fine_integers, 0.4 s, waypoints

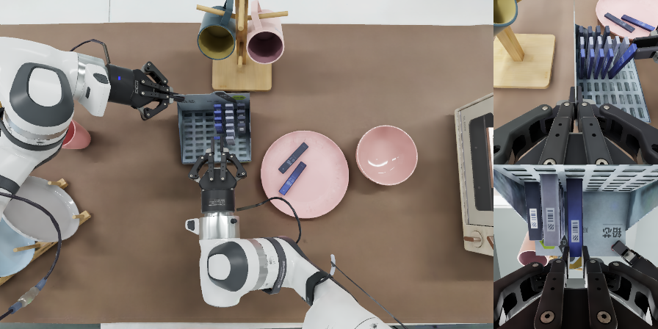R 578 65 114, 99 3 -13, -3 100 -1, 17. L 681 155 129, 1 -77 -64, -100 -1 0, 3. Camera 439 -1 854, 12 0 -99, -1 -100 0
57786,6520,11431,-313,17028,180,1745,68137,15499,12926,17043,-16898,8060,324

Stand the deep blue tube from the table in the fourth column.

57735,6174,11516,-317,16940,40,0,68211,15967,12624,17083,-16955,7875,13
